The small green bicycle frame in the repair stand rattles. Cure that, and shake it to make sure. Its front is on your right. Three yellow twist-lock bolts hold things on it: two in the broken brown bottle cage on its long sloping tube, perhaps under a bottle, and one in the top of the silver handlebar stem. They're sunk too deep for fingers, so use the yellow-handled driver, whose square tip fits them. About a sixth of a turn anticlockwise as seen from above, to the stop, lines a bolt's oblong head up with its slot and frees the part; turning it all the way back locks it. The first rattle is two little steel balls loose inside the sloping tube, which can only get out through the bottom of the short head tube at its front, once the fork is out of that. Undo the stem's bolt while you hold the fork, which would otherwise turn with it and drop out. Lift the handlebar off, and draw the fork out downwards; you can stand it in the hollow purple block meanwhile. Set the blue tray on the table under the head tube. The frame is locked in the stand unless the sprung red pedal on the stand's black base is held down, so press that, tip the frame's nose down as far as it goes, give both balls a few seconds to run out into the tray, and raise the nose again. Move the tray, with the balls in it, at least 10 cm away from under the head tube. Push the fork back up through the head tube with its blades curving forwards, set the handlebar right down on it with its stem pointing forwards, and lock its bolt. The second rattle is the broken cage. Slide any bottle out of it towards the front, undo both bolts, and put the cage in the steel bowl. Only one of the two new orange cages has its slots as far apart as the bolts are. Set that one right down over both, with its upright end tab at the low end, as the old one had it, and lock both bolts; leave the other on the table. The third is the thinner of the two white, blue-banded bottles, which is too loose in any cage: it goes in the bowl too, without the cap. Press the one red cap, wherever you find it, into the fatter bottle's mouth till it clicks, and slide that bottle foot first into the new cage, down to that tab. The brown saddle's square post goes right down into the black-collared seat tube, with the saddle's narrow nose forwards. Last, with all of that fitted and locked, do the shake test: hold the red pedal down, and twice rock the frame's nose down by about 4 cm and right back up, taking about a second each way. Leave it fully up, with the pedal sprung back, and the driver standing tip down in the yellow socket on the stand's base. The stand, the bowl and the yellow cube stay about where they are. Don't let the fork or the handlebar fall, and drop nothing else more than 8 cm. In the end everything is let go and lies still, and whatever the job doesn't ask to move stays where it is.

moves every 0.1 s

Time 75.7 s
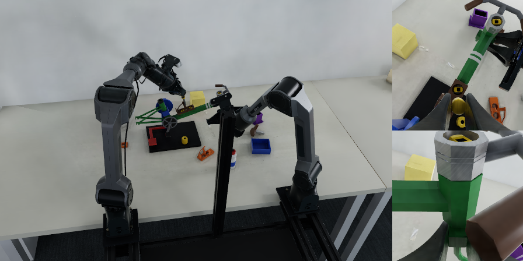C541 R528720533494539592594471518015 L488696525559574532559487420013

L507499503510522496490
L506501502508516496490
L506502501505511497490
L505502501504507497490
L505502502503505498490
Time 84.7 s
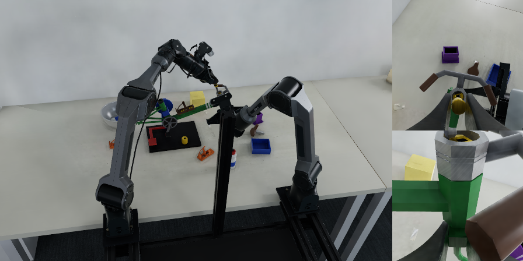C541 R528720533494539592594471518016 L518686532569569524539493408013

L503493499
L503494499
L503495499
L502495499
L501496499
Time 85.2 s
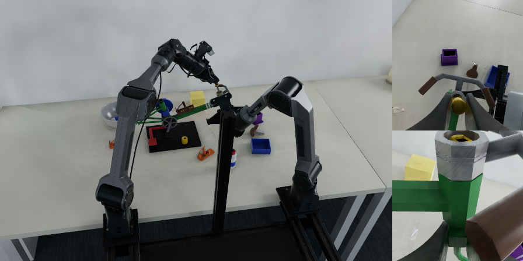C541 R528720533494539592594471518016 L519685531570568524538493408013

L500497500
L500498500
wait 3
L500500500
L500501500
L501503500
L501504501
L501506501499500501490
L501507501
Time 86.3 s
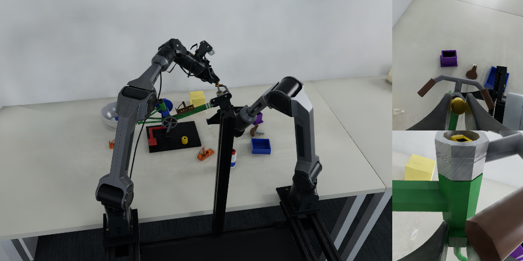C541 R528720533494539592594471518016 L520685531570567524537493408013

L501509502
L501511502498499501490
L501511503
L500510503
L499509503
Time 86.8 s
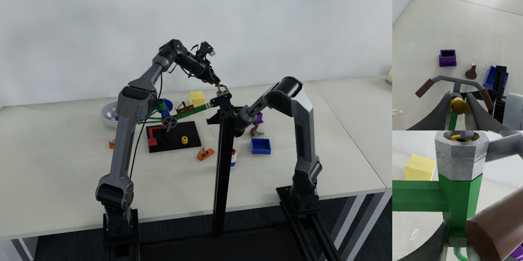C541 R528720533494539592594471518016 L520686531570567523537493407013

L499507503
L499507503
L499507503
L499506502
L499506502
L499506502
L499505502
L499505501
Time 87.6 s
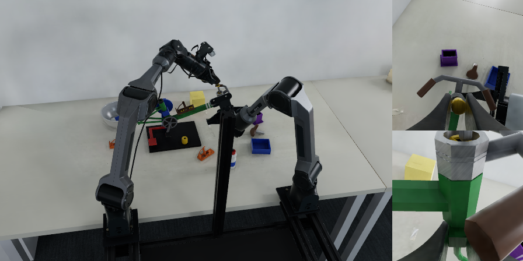C541 R528720533494539592594471518016 L520687532570568524538493408013

L500504500
L500503500
hold
L499498499
L499497499
L499497499
L499498499
L500498499
L500498499
L500498499
L500498499
L500499499499493499490
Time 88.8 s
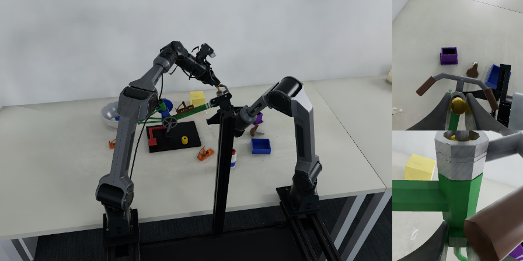C541 R528720533494539592594471518016 L520688532569568524539492408013

L500500499497485497490
L500500500495479497490
L500500501494478498490
L500500501493477499490
L500500501493477498490
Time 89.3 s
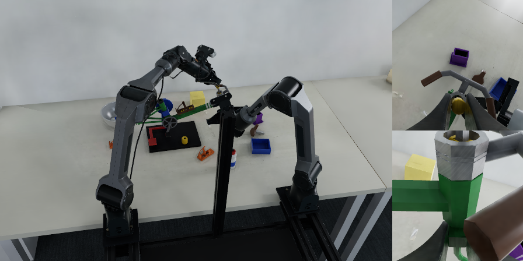C541 R528720533494539592594471518016 L520688532562569538563485424013

L500500501493476498490
L499500501493476498490
L500500501493476498490
L500500501493477498490
L499500501493477498490
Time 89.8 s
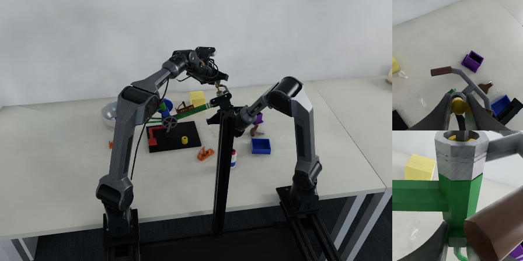C541 R528720533494539592594471518016 L519688532549572550584477451013

L499500500493476498490
L499500500492476498490
L500499500492476499490
L499500501492477499490
L499500500492477499490
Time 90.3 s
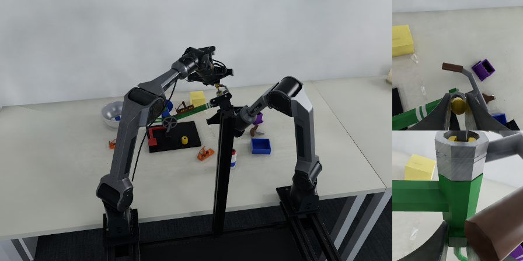C541 R528720533494539592594471518016 L519688532533576556594471484013

L499500500493476498490
L500500500493476498490
L500500500495484499490
L500500500497492500490
L499499501501502500490
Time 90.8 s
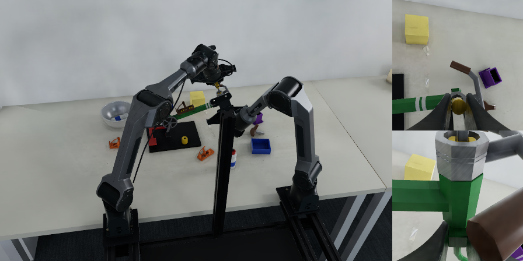C541 R528720533495539592594470518016 L519689532521580556595471506013

L499498501503510500490
L497491500504512500490
L496484499503511500490
L485487494504507504490
L474493489505505507490
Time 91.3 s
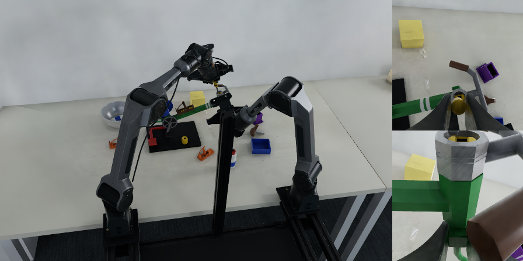C541 R528720533494539592594471518016 L516686530527579555596472494013

L470506485504504508490
L472514485504504508490
L475519484504504508490
L478522484504504508490
L479523484503505507490
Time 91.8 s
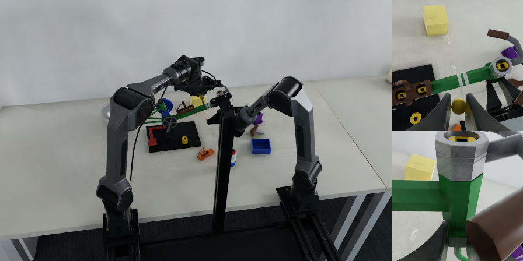C541 R528720533494539592594471518016 L504695521519582554598484490013

L481524485503505507490
L482526486502505506490
L482528488502505506490
L482529490501505506490
L484530495501505506490
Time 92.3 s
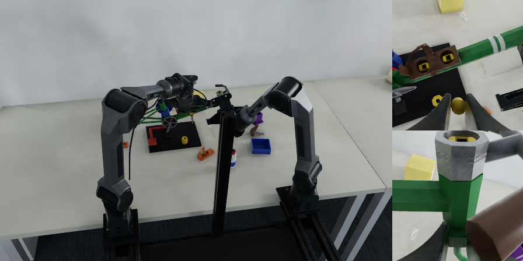C541 R528720533494539592594471518016 L495709513514584552599492485013

L487529499501505506490
L489526502501504505490
L492523503501504504490
L496516504501503502490
L498514505501503502490
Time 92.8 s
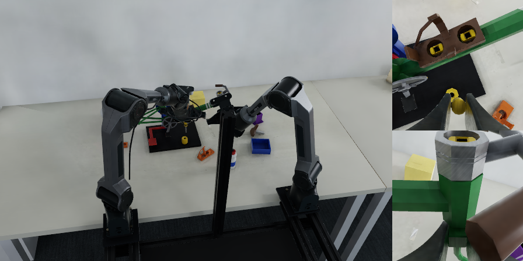C541 R528720533494539592594471518016 L490718511512586550598497482013

L499514506
L499514506
L499513505
L500512505500502501490
L500511506
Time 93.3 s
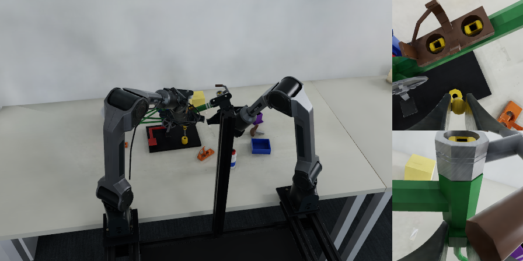C541 R528720533494539592594471518016 L490723512511586550598499480013

L500511505
L501511505
L501508504
L501505504
L501503504
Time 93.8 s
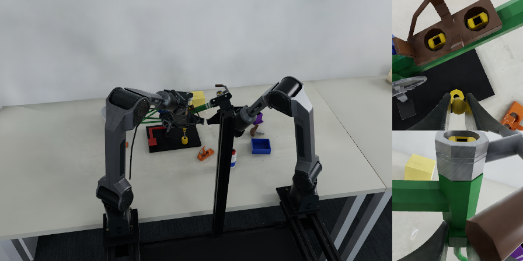C541 R528720533494539592594471518016 L489725512511586550598499480013

L501502504
L501502504
L501502503
L501500503
L501499502
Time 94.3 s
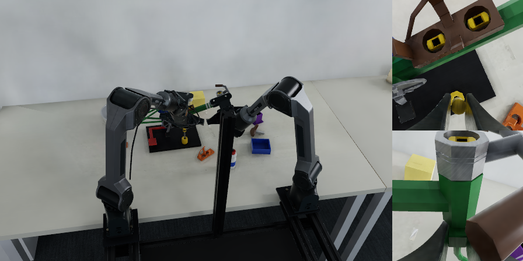C541 R528720533494539592594471518016 L489726513511586550598499479013

hold
L501499501
L501499501
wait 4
R501500501498492500490 L501503501
R502500502496485499490 L501507500
R501500500494480498490 L501510500
R501500500494480498490 L501512499
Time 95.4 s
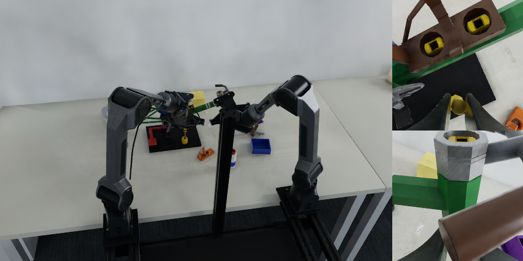C541 R529720533480544588590472534016 L490727514512585551598499479013

R501500500496484499490 L500512498
R501500501497487499490 L498514496
R501500501497488499490 L497516495497500502490
R501500500496488499490 L496519494497500503490
R501500500497489499490 L495520493496499503490
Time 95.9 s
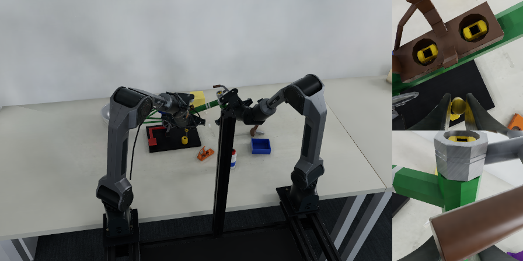C541 R529720533464550579580473553016 L491729516513584553598498479013

R500500500496486499490 L494517492496499503490
R501500501495482499490 L494512491496499503490
R501500500496487499490 L494510491497500503490
R500500500498493500490 L494510491497500503490
L494510491497500502490
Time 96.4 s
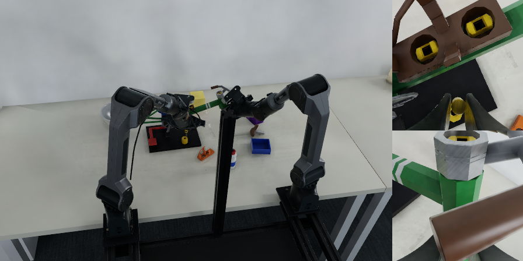C541 R529720533452554569570475567016 L491730516513584553598498479013

L494510491496500502490
L494509492496499503490
L495508493497499503490
L494507493497499502490
L495507494497499502490
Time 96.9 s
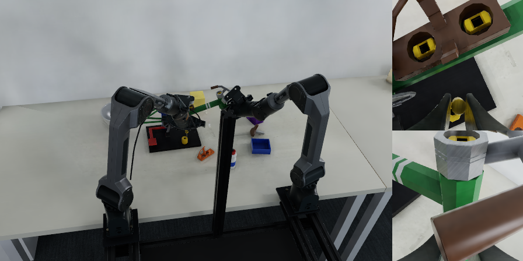C541 R529720533452554569569475568016 L491731516513584553598498479013

L495507494497499502490
L495505495498499502490
L496505495498499502490
L496504496
L496504496
L497503497
L497503497
L497503497
L497503497
L497503497
L497503497
L497503497
L497503497
L497503497
L497503497
L497503497498500501518
L497503497498500501518
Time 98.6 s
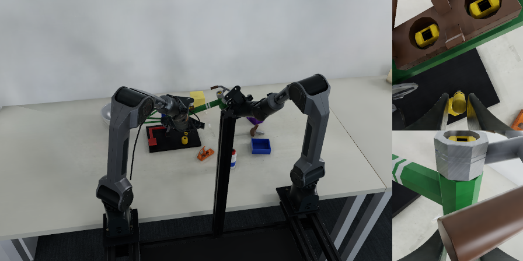C541 R529720533452554569570475567016 L488734512508587548598501481023

L499500501500500500512
L513484516507502494500
L516481518509502493500
L514483516508503494500
L509472503506502495500
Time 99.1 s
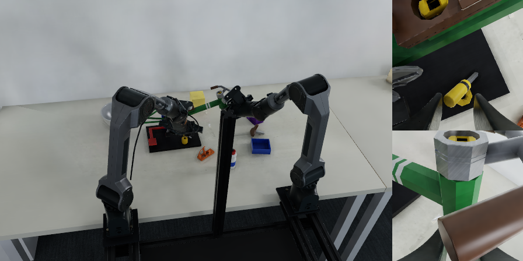C541 R529720533452554569570475567016 L488734512509587549598501480029

L504461489503502497500
L508448487502507496505
L514445487501513494505
L525448505502518492506
L533450522504520490500
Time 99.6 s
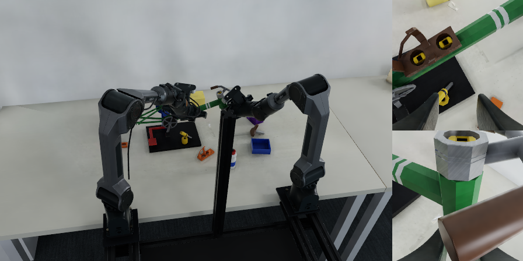C541 R529720533452554569570475567016 L495712512525582551594493465036

L532462529505518491506
L529474528504516492500
L526484525503514493500
L517493516501510496500
L517493513502510496500
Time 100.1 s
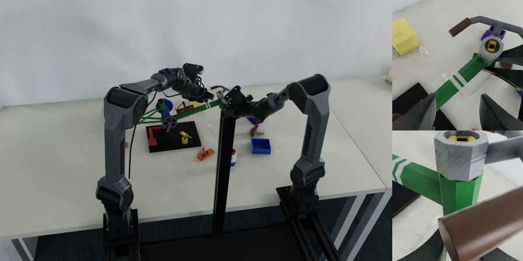C541 R529720533452554569570475567016 L506701524544574551584487447041

L518493511502511495500
L519492512503512495500
L516494510502510496500
L520491505504513494506
L526488501506517492506
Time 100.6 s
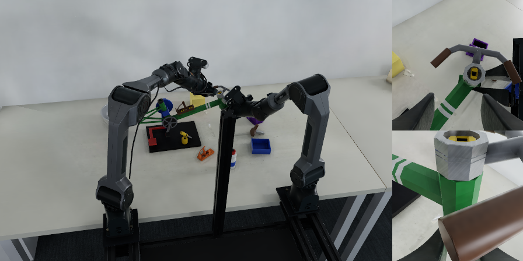C541 R529720533452554569570475567016 L513696529557567548573486433045

L521491499504514494500
L512496498501508497500
L504501497499503499500
L501503498
L501503498
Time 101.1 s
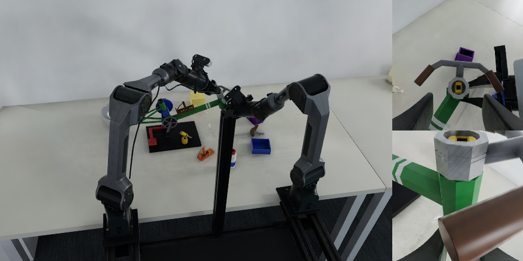C541 R529720533452554569570475567016 L517694529563563545566486426046

L501503498
L501503498
L501503499
hold
hold
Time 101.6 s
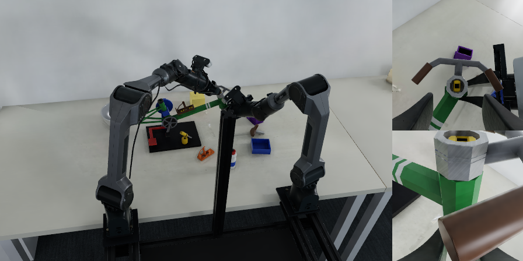C541 R529720533452554569570475567016 L518694528564564544566485426046

hold
hold
L507506504501503500500
L513513507502506501500
L515514509501506501500
L514512508501504500500
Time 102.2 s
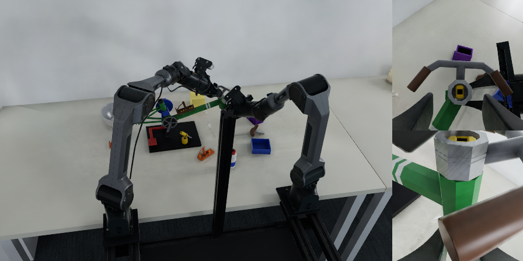C541 R529720533452554569570475567016 L520699531565564541563486423046

L513508506
L513506505
L510503503
L506500502
L504497502
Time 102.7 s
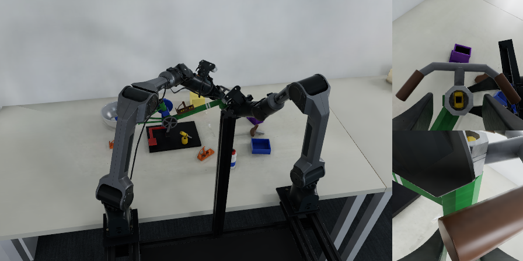C541 R529720533452554569570475567016 L523702532566564539561485422046

L503496502
L503496502
L503497502
L502497502501499500460
L501498501501500500460
L500499501500500500469
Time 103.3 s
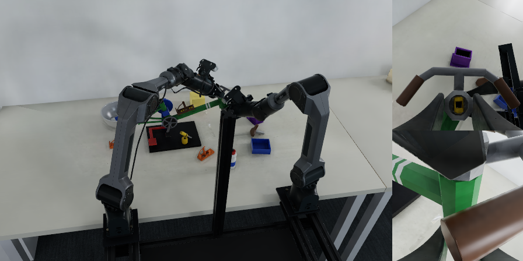C541 R529720533452553569570475567016 L524701533566563541562486422026

L501500500500500500474
L500500500500500500474
L500500499500500500474
L497494500
L495489500
L493484499
L492479499
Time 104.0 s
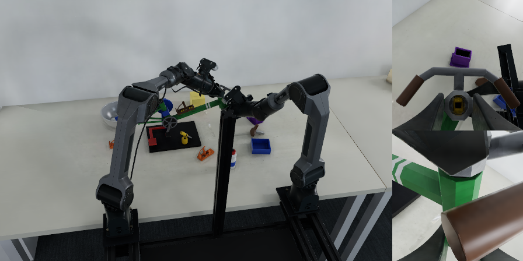C541 R529720533452553569570475567016 L524701533566564540561486422026

L481477493501496503490
L469477487502493505490
L466482486502492506490
L462491486503491506490
L459496485503489507490
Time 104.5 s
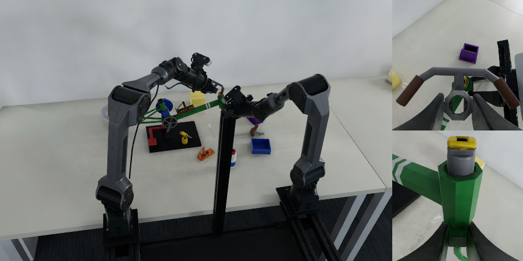C541 R529720533452553569570475567016 L513692527558566547568493427026

L455498483503488508490
L466497488503491506490
L466498488504492505490
L463500485505491506490
L457502482505490507490
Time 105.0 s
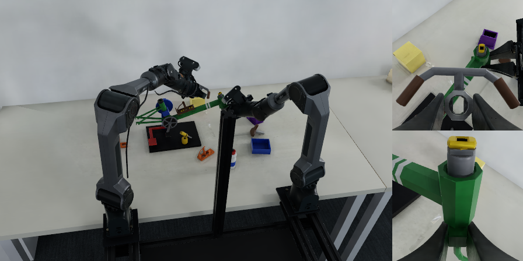C541 R529720533452553569570475567016 L500692520546569556576503435026

L467501487504492505490
L467503487505492505490
L464505484505492505490
L459507480506491507490
L468504486505493505490
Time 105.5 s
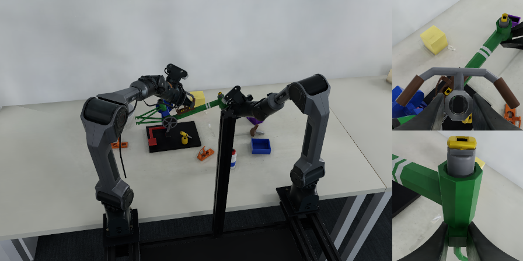C541 R529720533452553569570475567016 L486694513534569564581513443026

L470507485506494505490
L469510482507495505490
L465514478507495506490
L473511484506496505490
L477514483505497504490
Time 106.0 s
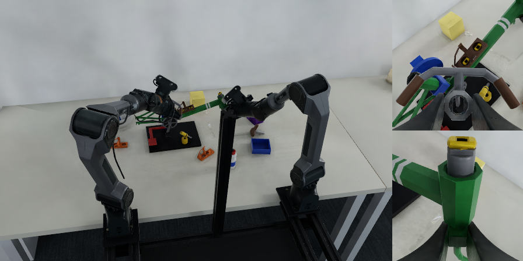C541 R529720533452553569570475567016 L475698505525566571583524449026

L478519481505499504490
L476525476505500505490
L482519482504500504490
L489522483502502503490
L494526481500504502490
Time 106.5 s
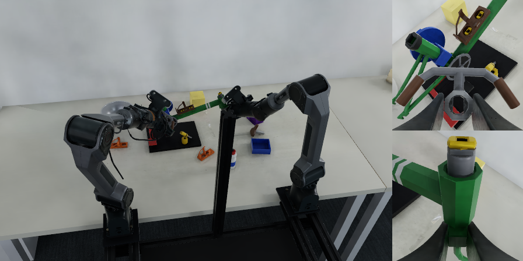C541 R529720533452553569570475567016 L469708497522565573580531448026

L495533477499506501490
L495525482499505501490
L499525482497506499490
L503529480494507498490
L506537476491509498490
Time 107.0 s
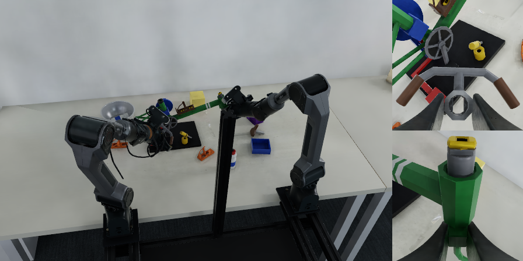C541 R529720533452553569570475567016 L468719490527567569575529441026

L505531479491507498490
L506531478490507498490
L508533475488506497490
L509538471486507496490
L506528478489505497490
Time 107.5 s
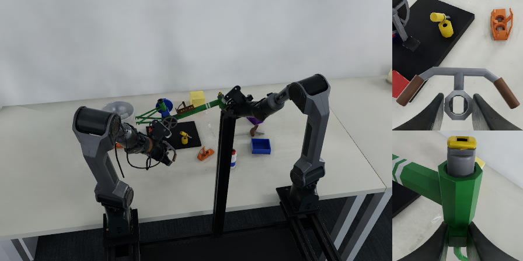C541 R529720533452553569570475567016 L472731481536575555569518430026

L505525479489504497490
L505524479489504497490
L505526477488504497490
L504523478489504498490
L503518482491502498490
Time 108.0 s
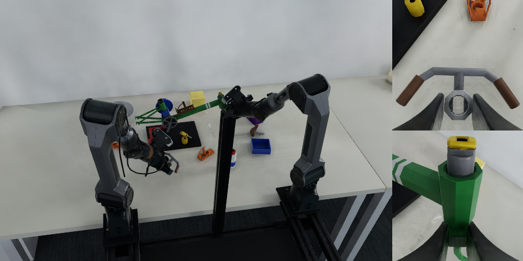C541 R529720533452553569570475567016 L475739475542580543565507424026

L501516486493501499490
L500515489495500499490
L499514490496500499490
L499513491497500499490
L499513492
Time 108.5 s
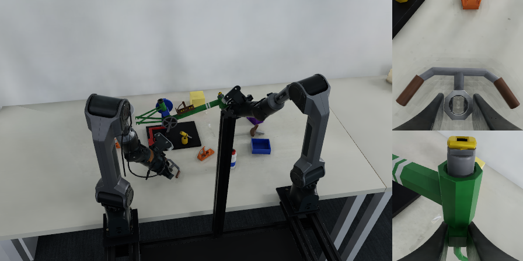C541 R529720533452553569570475567016 L475743473543581539564503423026

L499512492
L498511492497500500490
L498508493
L498506493
L499504494
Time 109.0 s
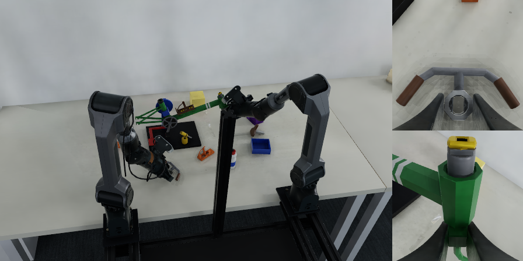C541 R529720533452553569570475567016 L475746472543582538564502423026

L499504494
L499504494
L498503495
L498503495
L499502496
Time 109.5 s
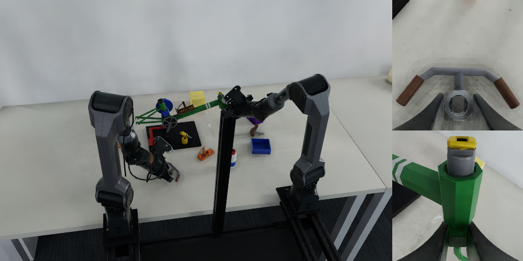C541 R529720533452553569570475567016 L475747471543582537564501423026

L500501497
hold
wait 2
L500502500
L500504500
L500504500500500500520
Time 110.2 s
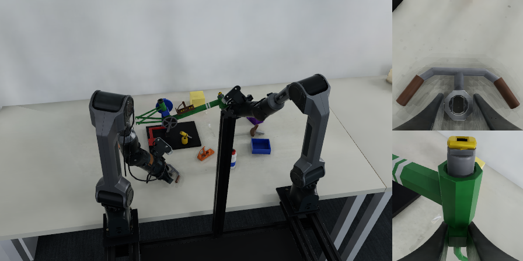C541 R529720533452553569570475567016 L475748471543582537564500423027

L500502501501500500520
L500500501501500500516
L499500500
hold
hold
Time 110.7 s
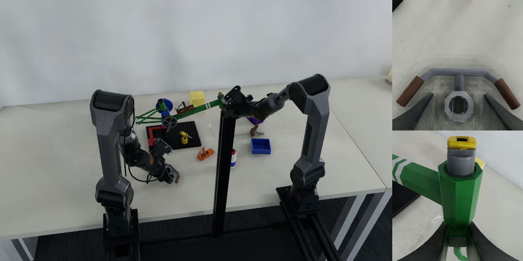C541 R529720533452553569570475567016 L475748471544582537564501423045

hold
L493488496
L486475493501501501500
L485476505505504507500
L487484519508508513500
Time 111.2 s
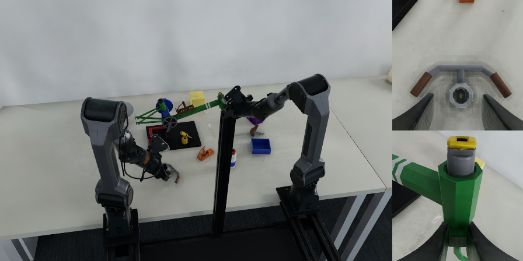C541 R529720533452553569570475567016 L472742470543582538562504421045

L491488535512509517500
L495487543514509517500
L498488543514510517496
L500490542513510518500
L502489541512510518500
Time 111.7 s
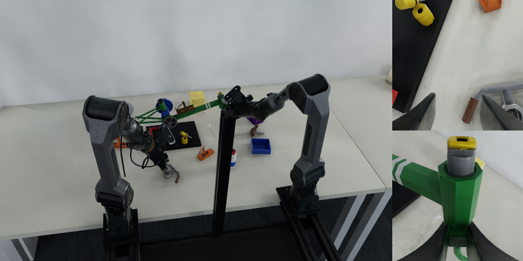C541 R529720533452553569570475567016 L471738485531583547545530416041

L504488541512510519500
L506487539511510519500
L509487537510511519500
L512486534508512519494
L514486532507512519494
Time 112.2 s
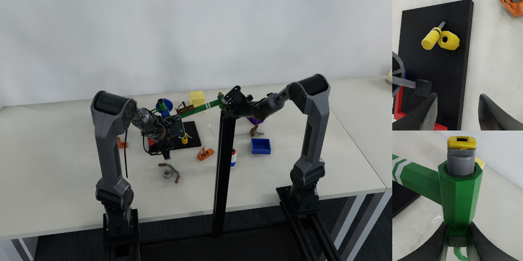C541 R529720533452553569570475567016 L476734500519582554521551416037

L509489522504508514500
L510490516502507512500
L512491513502507511500
L514491514502508512500
L509493510502505508500
